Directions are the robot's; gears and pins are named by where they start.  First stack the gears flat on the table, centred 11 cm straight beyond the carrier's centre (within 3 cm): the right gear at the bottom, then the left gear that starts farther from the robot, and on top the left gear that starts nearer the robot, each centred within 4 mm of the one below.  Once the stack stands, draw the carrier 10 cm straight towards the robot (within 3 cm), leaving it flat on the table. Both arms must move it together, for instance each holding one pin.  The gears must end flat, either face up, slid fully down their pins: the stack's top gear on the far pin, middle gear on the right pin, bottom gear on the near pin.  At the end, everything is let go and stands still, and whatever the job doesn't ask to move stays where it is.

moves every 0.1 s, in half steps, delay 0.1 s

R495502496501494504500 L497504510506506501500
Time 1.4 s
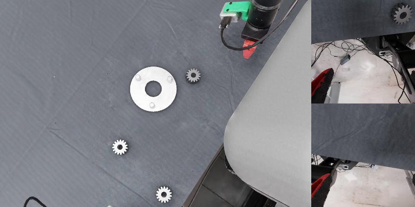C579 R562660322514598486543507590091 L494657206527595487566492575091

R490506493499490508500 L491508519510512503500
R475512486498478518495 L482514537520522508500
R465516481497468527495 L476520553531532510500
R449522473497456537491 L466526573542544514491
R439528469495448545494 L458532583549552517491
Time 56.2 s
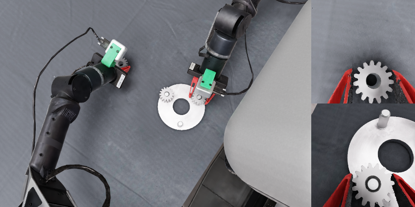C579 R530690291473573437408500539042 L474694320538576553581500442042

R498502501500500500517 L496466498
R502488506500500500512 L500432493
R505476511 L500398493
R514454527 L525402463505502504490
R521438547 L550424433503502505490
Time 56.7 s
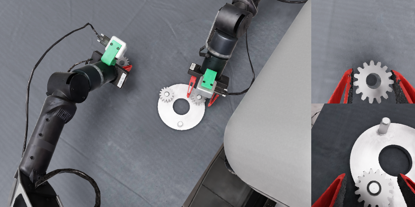C579 R531685290474571435408501538057 L477680316538577552582498442042

R535438571 L574462401
R544446586504504499500 L585486388
R544464586504506499500 L589496383
R539476576504508499500 L592496384
R528488554503506498500 L588496392
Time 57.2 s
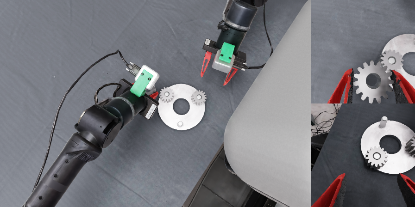C579 R540674304474571435407500538057 L499676290538578551582498442042

R519492538 L585496398
R509496523 L574506421
R504498512 L566512441
R501500509 L541518478
R500500507 L526518502
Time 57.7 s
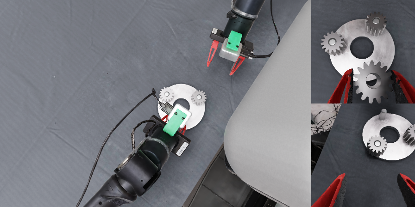C579 R542673308473572436408500539057 L515679272538578550581498442042

R502500506 L510510515
R502502506 L508504514
R501502504 L504498509
L505496507
L502494506
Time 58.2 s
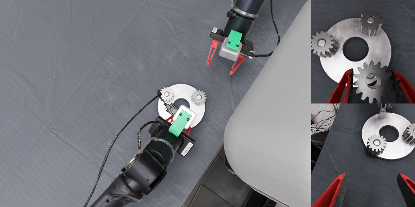C579 R542673308473572436408500539057 L516682274538578550581498442042

L502494506
L502494506
L502494506
L501496504
L500498503
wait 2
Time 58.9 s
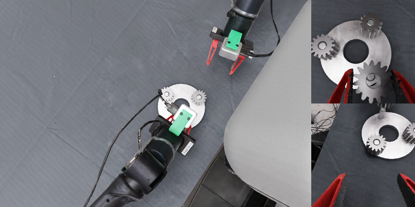C579 R542673308473572436408500539057 L516681274538577551581499442042

hold
L501504502
L501510502
L504514502
L506516501
L506514498
L506510498
L503506498
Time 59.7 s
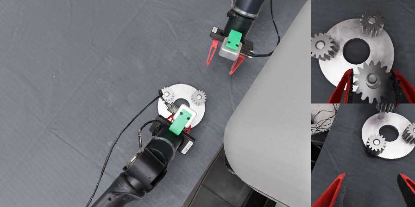C579 R542673308473572436408500539057 L516684275538577551581499442042

hold
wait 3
L500506497
L499508496
L498510497
L498512497
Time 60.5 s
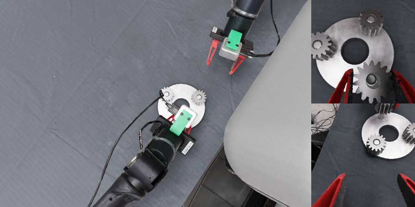C579 R542673308473572436408500539057 L517685275539577551581499441042

L499514498
L500516500
L500510500
L502504499
hold
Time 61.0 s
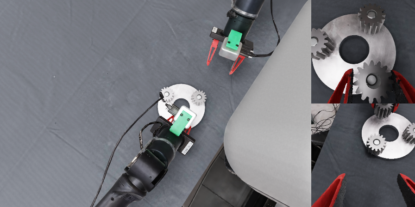C579 R542673308473572436408500539057 L517687275538577551581499442042

hold
L502510499
L500520500
L500522500
L502520499
L502512499
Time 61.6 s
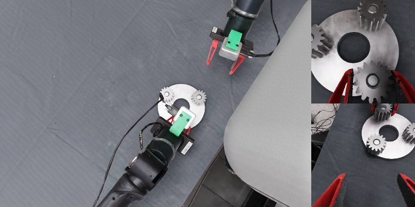C579 R542673308473572436408500539057 L517691275538577551581499442042

L500504500
L499502498
hold
L502502499502500499517
L499502498502500499517
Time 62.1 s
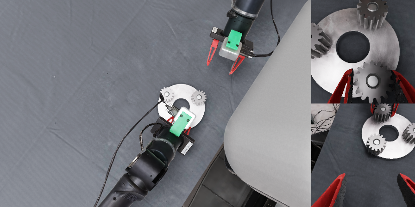C579 R542673308473572436408500539057 L517691275538576552581499441045

L493490493498500501513
L490478485
L480450475
L472432464
L463436458
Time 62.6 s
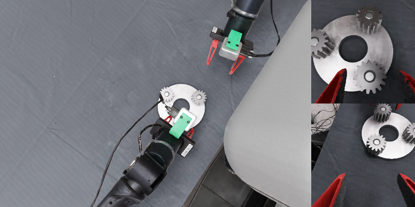C579 R542673308473572436408500539057 L515682272539576552581499441058

L459450456
L467470464
L477482475
L488492486
L495496493
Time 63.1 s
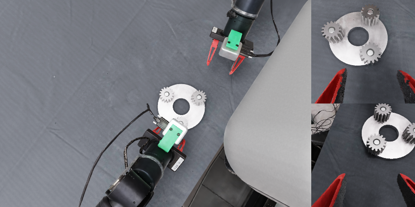C579 R542673308473572436408500539057 L509675265538577552581500441058

hold
hold
hold
hold
hold
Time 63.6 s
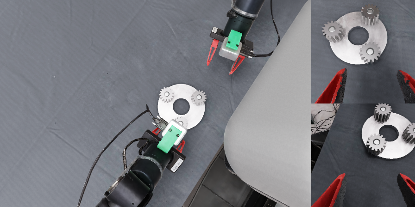C579 R542673308473572436408500539057 L509675265538577552581500441058

hold
hold
hold
hold
hold
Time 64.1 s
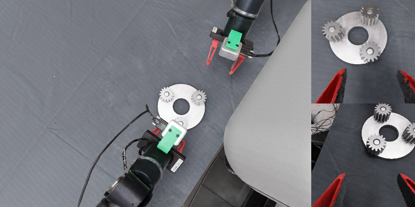C579 R542673308473572436408500539057 L509675265538577552581500441058

hold
hold
hold
hold
